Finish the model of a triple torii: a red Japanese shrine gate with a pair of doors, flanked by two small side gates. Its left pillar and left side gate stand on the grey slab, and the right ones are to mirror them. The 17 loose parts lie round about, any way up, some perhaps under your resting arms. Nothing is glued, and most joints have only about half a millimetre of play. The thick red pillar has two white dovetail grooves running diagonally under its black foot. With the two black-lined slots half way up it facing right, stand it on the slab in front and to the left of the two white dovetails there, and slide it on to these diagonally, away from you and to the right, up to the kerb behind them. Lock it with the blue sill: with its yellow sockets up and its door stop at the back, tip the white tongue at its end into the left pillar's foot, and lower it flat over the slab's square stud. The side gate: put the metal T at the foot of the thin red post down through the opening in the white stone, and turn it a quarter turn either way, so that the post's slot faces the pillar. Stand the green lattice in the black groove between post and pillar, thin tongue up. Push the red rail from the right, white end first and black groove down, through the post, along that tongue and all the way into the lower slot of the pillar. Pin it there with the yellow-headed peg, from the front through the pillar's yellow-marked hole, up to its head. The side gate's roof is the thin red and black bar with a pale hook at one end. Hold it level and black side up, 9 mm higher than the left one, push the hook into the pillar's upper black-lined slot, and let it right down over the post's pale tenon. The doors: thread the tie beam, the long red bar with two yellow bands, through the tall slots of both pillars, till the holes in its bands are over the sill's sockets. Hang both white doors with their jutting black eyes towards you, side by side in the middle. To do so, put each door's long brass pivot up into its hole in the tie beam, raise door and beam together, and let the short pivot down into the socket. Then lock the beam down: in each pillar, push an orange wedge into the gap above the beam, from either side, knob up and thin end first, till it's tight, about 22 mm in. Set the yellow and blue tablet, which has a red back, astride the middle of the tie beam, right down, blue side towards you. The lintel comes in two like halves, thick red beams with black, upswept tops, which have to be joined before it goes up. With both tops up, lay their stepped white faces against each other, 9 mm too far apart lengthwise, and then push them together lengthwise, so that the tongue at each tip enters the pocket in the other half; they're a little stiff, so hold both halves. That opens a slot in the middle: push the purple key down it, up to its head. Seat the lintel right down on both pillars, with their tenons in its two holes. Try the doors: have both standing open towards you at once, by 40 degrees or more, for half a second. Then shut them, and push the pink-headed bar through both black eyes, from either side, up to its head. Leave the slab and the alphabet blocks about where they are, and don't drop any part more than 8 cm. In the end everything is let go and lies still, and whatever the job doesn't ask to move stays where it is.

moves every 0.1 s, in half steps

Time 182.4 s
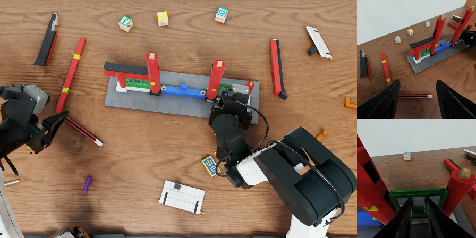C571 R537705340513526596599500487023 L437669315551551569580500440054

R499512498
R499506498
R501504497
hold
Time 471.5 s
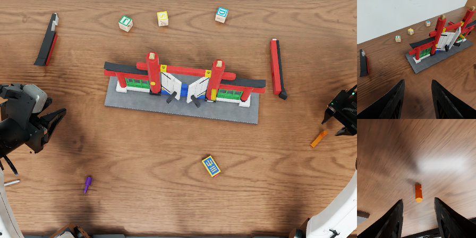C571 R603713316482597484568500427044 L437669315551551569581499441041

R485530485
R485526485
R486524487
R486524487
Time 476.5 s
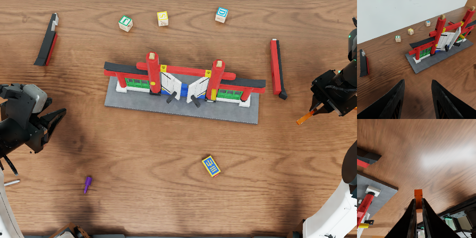C571 R583693322478597486553500415010 L437669315551551569581499441041

R398412541499562503490
R398418541499564503490
R397422540499566503490
R408438533497562503490
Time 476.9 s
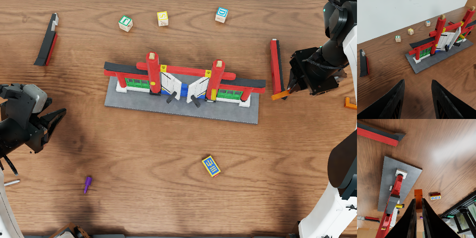C571 R566680330475597496530503405010 L437669315551551569581499441041

R419450528494558502490
R434464524491552504490
R437474525490550502490
R441490525487546501490
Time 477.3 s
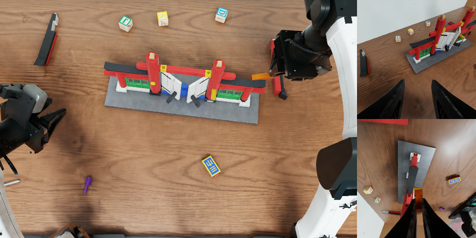C571 R553670335474596505507507401010 L437669315551551569581499441041

R456504519485536500490
R465516515487532499490
R472524516488528498490
R475526513488524498490
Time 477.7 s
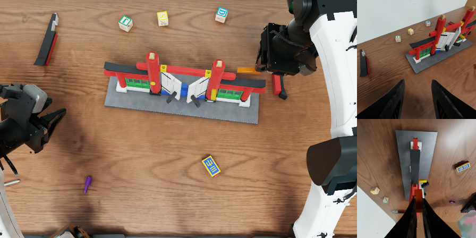C571 R545669337473596505494504400010 L437669315551551569581499441041

R482534514492516497490
R491538510492512497490
R498542505492508497490
R501548497487508495490
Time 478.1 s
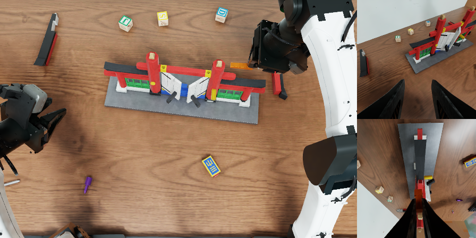C571 R542670340472596508489505401010 L437669315551551569581499441041

R501548493487506495490
R499544494489504496490
R501546493489504496490
R505538491489502496490
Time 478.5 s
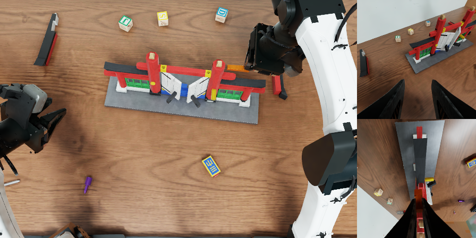C571 R541674341472596507487504401010 L437669315551551569581499441041

R507528491491502495490
R507524491491502495490
R507524491491502495490
R507524491491502495490
R508524492491502495490
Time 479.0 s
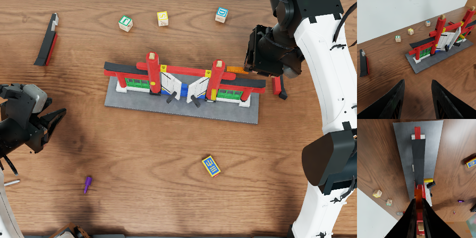C571 R541675340473596506487503401010 L437669315551551569581499441041

R508520494494502496490
R505516496
R504510498
R503504501
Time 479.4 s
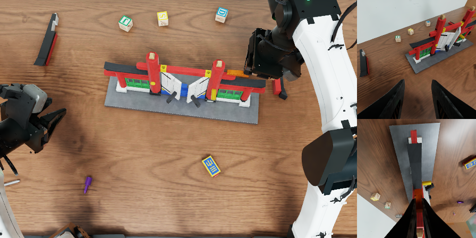C571 R541677339473596504487501401010 L437669315551551569581499441041

hold
hold
hold
R500504500
R500506500
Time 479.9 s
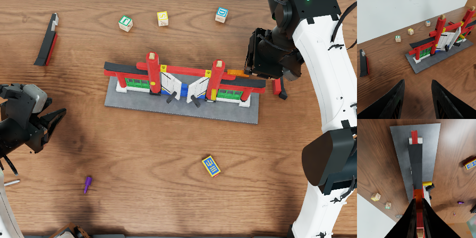C571 R541677339474596504486501401010 L437669315551551569581499441041

R500508500
R499508498
R498508501
R497508499499500498490
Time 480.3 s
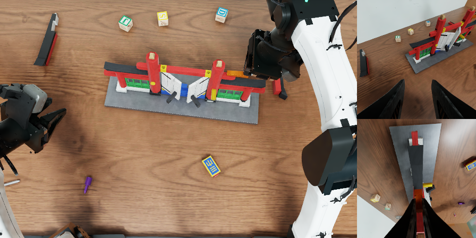C571 R541678340474596504486501401011 L437669315551551569581499441041

R495504498
R492504497
R490504498
R491502499
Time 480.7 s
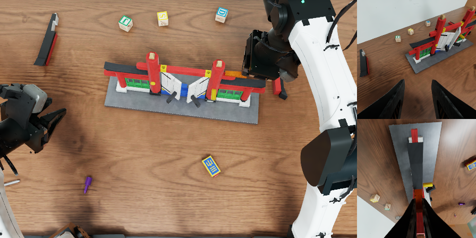C571 R540679339475597504486501401011 L437669315551551569581499441041

R491502499
R491502499
R493502503
R495502504
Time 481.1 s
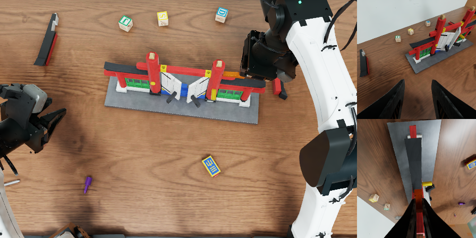C571 R539679339475597504486501401011 L437669315551551569581499441041

R495502504
R493502503
R493500503
R490500502
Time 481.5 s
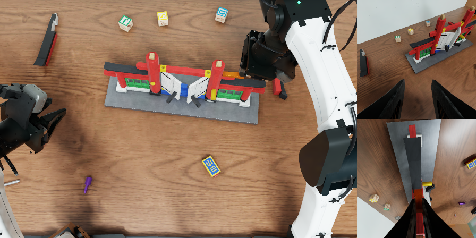C571 R539679339475597504486500401011 L437669315551551569581499441041

R488500503
R488500503
R486500504
R485500504
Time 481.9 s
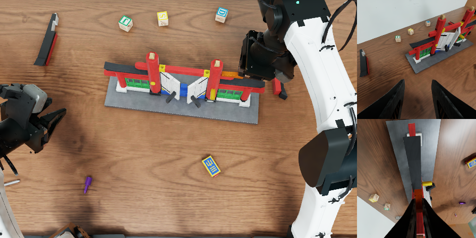C571 R538679339475597504486500401011 L437669315551551569581499441041

R486502504
R489502505
R492502506
R492502506
R492502506
R492502506
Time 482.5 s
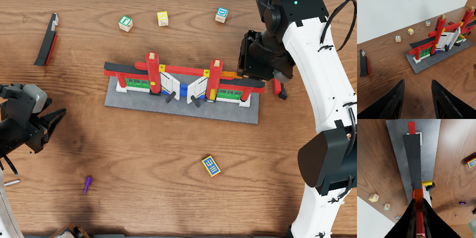C571 R538679339475597504486501401011 L437669315551551569581499441041

R493502503
R493502503
R495502504
R495502504
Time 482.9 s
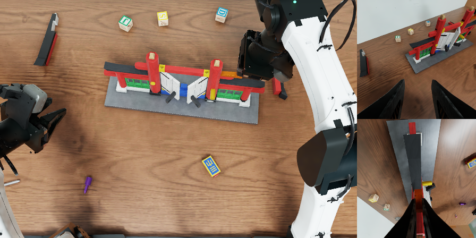C571 R538679339476597504486501401011 L437669315551551569581499441041

R494502502
R494502502
R494502502
R494504502
R494504502
R494502502
R494502502
R494502502
R499500503
R502498504500500504490
R501500506
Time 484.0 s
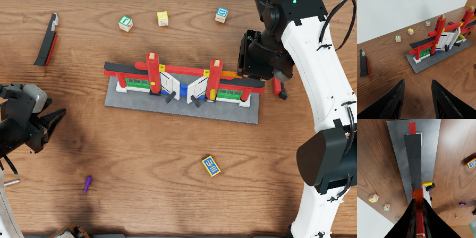C571 R538679339476597504486500401011 L437669315551551569581499441041

R501500508
R501502508
R499504509
R498506505
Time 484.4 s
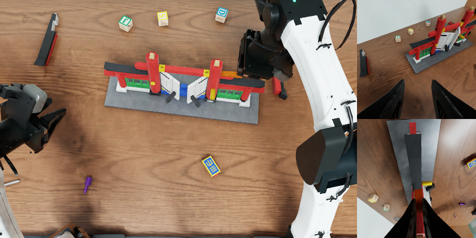C571 R538679339476597503487500401011 L437669315551551569581499441041

R494506502
R494506501
R496504500
R495502498
R495502498
R497500499
R499498503
R500500504
R501500506
R499502507
R497504508
R495506504
R493506503
R494506501
R493504499
R492502497
R494500496
R497502499
R499502503
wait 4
R505500502
R511498500501500502490
R513498501
R520498496
R528494488
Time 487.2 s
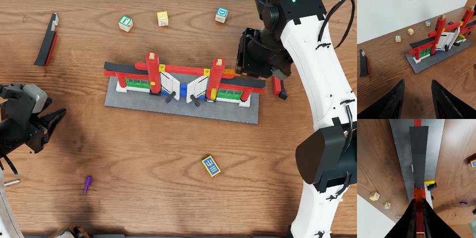C571 R537679341474597505487502401010 L437669315551551569581499441041

R528494488
R528496488
R528500488
R526500489
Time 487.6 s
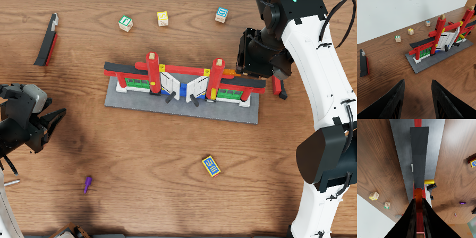C571 R537679341474596505487501401011 L437669315551551569581499441041

R526498489
R525498487
R526498489
R526498489
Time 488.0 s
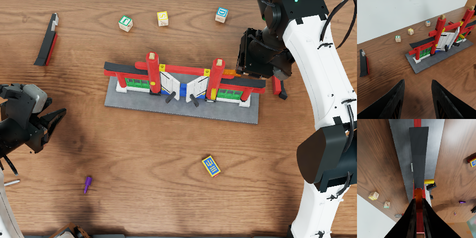C571 R537679341472596504487501401011 L437669315551551569581499441041

R523498488
R519496490499502494490
R517496493501502493490
R514496496501502493490
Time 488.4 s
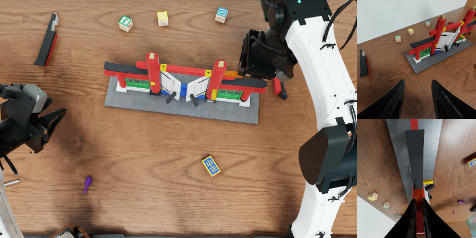C571 R538679340472596504487500401011 L437669315551551569581499441041

R513496499502502495490
R511496500
R509496501
R505496502
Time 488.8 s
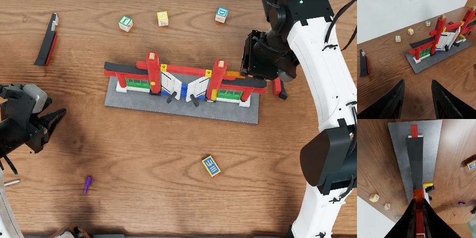C571 R540679340474596504487501401011 L437669315551551569581499441041

hold
hold
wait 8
R496498502
R493500499501500497490
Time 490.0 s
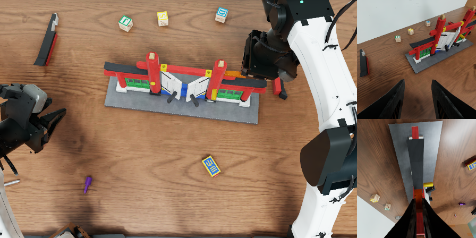C571 R540679340475597504486501401011 L437669315551551569581499441041

R491500499
R491500499
R489500500
R487502499
R482502499
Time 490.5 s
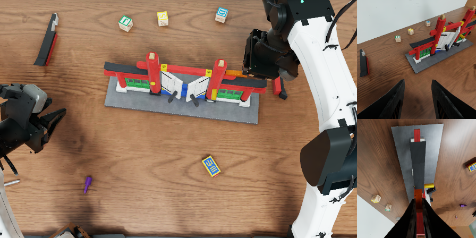C571 R541679340476597505486502401011 L437669315551551569581499441041

R481502495
R481502495
R481502495
R479502496
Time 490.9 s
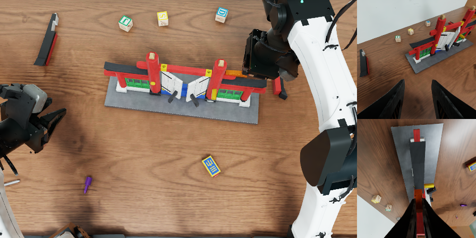C571 R541679340476597505486502401011 L437669315551551569581499441041

R477502497
R472502497
R471502497
R472502497495498504490
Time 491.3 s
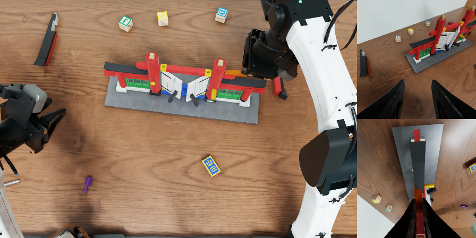C571 R540679340478597506485503401011 L437669315551551569581499441041

R472504497496498506490
R471504499496498506490
R471508497495498509490
R469508498495498509490
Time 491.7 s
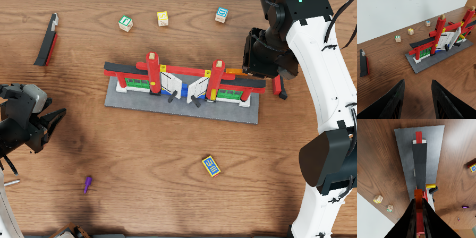C571 R540678341479598507485504401011 L437669315551551569581499441041

R472510495495498509490
R477508497496498506490
R485504496496498506490
R490504498
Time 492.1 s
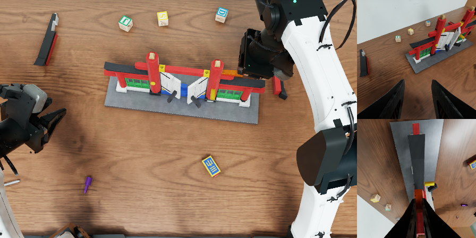C571 R538679340477597505486502401011 L437669315551551569581499441041

R496502500
hold
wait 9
R500500500501500502490
R502496504502500504490
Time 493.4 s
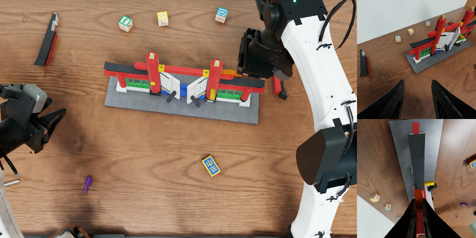C571 R538679340476597505486502401011 L437669315551551569581499441041

R502498504
R502498506
R502500504
R502502504
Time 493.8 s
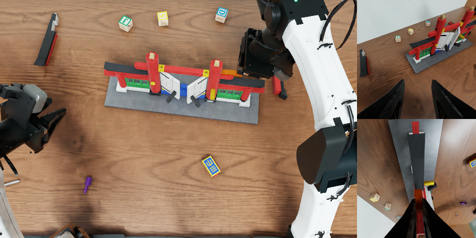C571 R538679340475597504486501401011 L437669315551551569581499441041

R498502501
R497504497
R496504495
R497502493
R497500493
R496498491
R498498494
R498496496
R499498498
R498498501
R496500502
R494502501
R494502501
R493504499
R492502497
R493502494
R492500492
R492498492
R496500495
R499500498
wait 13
R506498498
R512498497
R512498497
R517496495
R523494492
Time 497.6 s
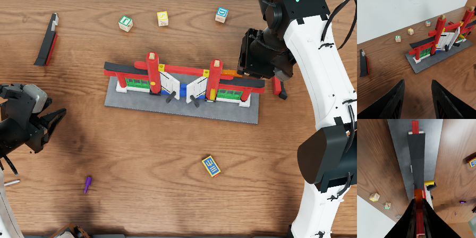C571 R538679340473596504486500401011 L437669315551551569581499441041

R525494492
R524496494
R524498494502500495490
R524498496504500494490
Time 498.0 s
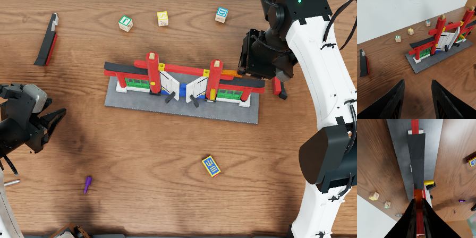C571 R538679340471596504486500401011 L437669315551551569581499441041

R524496494503502492490
R524496494502502490490
R524496494501502491490
R524496494501502491490
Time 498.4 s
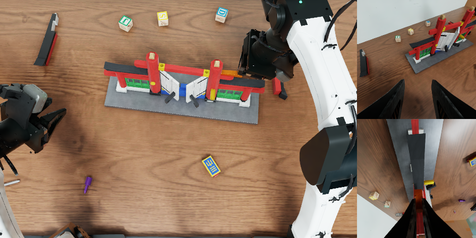C571 R538679340470595504486500401011 L437669315551551569581499441041

R520496496503502492490
R516496497503500492490
R514496498501500493490
R512496502502500495490
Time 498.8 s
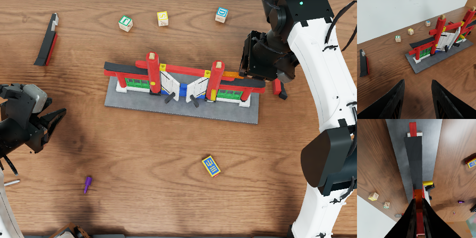C571 R539679339472596504487501401011 L437669315551551569581499441041

R510496502
R508496503
R506496504
R505496502
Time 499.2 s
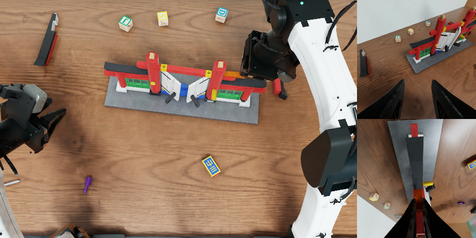C571 R540679339473596505487501401011 L437669315551551569581499441041

R503496503
R503496503
R503496501
R501496502
R501496502
R499496503
R499496503
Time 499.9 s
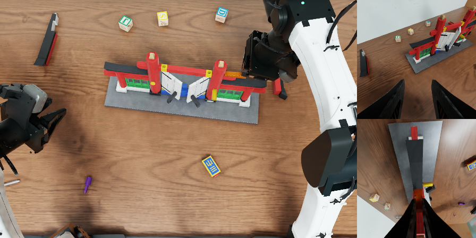C571 R540679339474596505487501401011 L437669315551551569581499441041

R499496503
R497498503
R497498503
R494498502
R494498502
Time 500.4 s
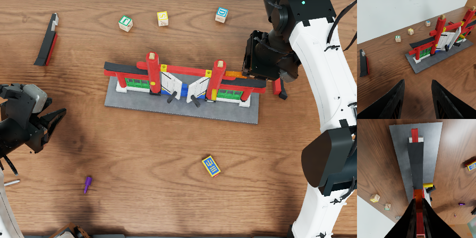C571 R541679340474596505487501401011 L437669315551551569581499441041

R494498502
R494498502
R494498502
R496500500
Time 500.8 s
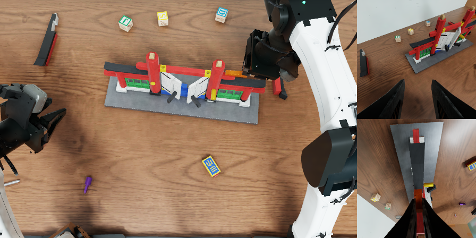C571 R541679340474596505487502401011 L437669315551551569581499441041

R496502500
hold
R498504494498500494490
R497506493496498491490
R498506494497500488490
R497506497497500488490
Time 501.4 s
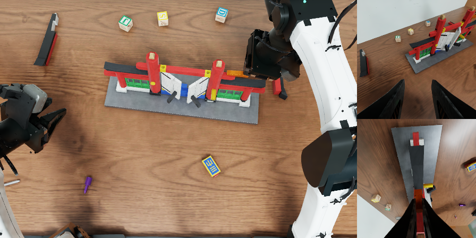C571 R541678340476597505487502401011 L437669315551551569581499441041

R490508498496500491490
R487512499497500493490
R485516500
R484520498
